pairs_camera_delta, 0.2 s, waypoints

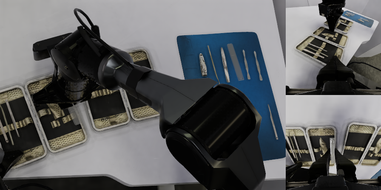R -144 9 857, -22 34 91, 89 -32 33, 13. L -237 115 810, 45 -26 86, 73 66 -18, 0. Camera 851, 22 -33 -92

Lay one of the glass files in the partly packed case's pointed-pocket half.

R: position x=-8 y=-3 z=-9 rotation rx=+0.7 ry=-0.7 rz=+0.4 grip=-13 | L: position x=-7 y=+5 z=+6 rotation rx=-1.4 ry=-2.1 rz=-0.1
